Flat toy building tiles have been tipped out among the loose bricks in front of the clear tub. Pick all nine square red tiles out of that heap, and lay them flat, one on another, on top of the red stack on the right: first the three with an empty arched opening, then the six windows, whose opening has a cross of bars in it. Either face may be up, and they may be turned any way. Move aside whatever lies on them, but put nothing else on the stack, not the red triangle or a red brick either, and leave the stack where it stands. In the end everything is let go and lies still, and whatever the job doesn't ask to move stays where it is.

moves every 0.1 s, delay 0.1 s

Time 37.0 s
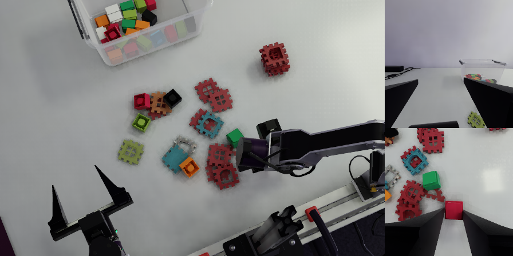C574 R541842332490597524595503531031 L440796313456506590590500544088

R503504500500500499514
R502503499500500500513
R502495499500500499509
R502486500
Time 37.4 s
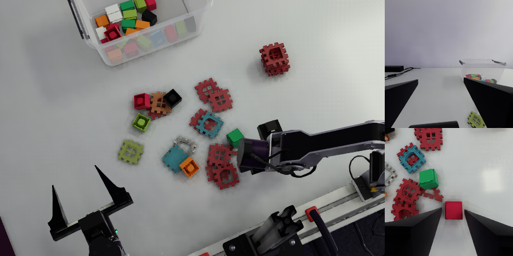C574 R542843332491597524595501531043 L440796313456506590590500544088

R496474497500499500521
R486464494500499503521
R487474495500499503510
R491488497
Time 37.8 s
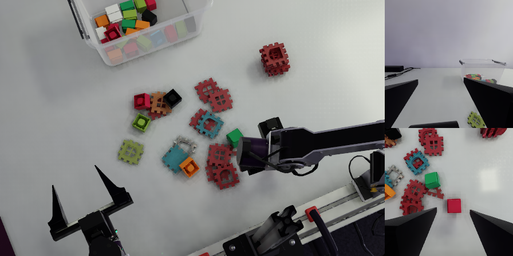C574 R540833331491597523595501532063 L440796313456506590590500544088

R498497499
hold
hold
hold
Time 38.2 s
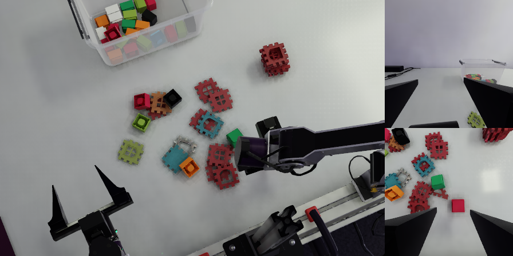C574 R540833331491597523595501532063 L440796313456506590590500544088

R495500498
R482499494499502499500
R466499488497503498500
R455504484496503497500
R452509481496502497500
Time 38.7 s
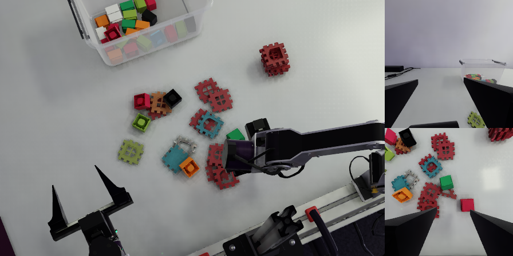C574 R532831328492597522596502528063 L440796313456506590590500544088

R459512482497502496500
R473512487498501496500
R488509493
R497505497
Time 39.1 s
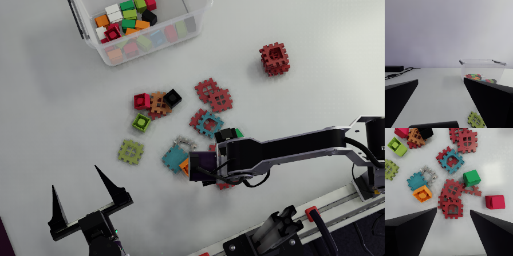C574 R518834323495598518597500526063 L440796313456506590590500544088

R500503499
hold
hold
hold
hold
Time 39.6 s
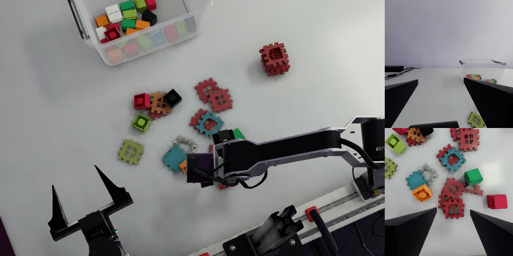C574 R518835323496598518597499526063 L440796313456506590590500544088

hold
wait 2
R502505496498500505500
R503511492497501509500
R506508495499500514500
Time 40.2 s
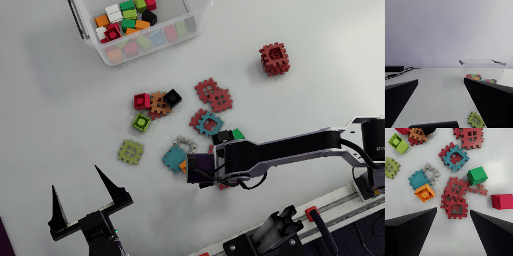C574 R517836322491598516597504525063 L440796313456506590590500544088

R504502498500499518500
R503497500501500520500
R503496500501500521500
R504497500501500521500
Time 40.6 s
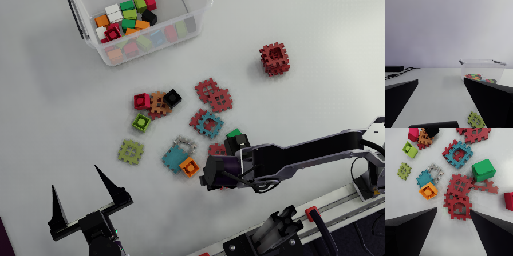C574 R516838321468593516593528525063 L440796313456506590590500544088

R504498501501500520500
R504499501502500520500
R504499501502500520500
R505500500501500520500
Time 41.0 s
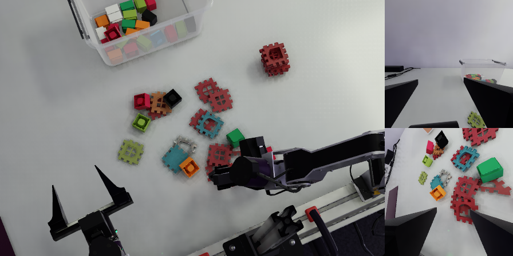C574 R515837321439577517579556526063 L440796313456506590590500544088

R506501501501500519500
R508511499500499512500
R509523497499498504500
R509522498499499490500
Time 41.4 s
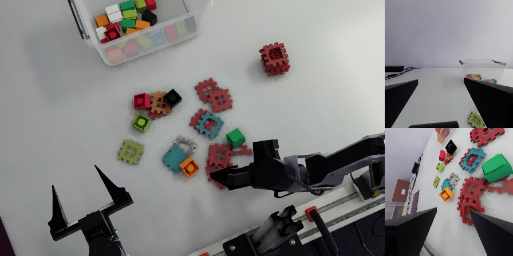C574 R514836320424563517565572525063 L440796313456506590590500544088

R508515500499499480500
R506507501499500477500
R506504501499500477500
R505502501500500478500
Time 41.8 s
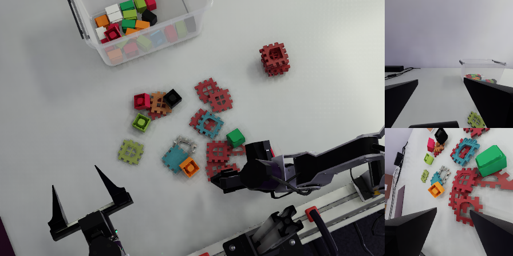C574 R517841319443581514581552526062 L440796313456506590590500544088

R501500502500501479500
R498499502500501480500
R497499502499500481500
R498500502499500480500
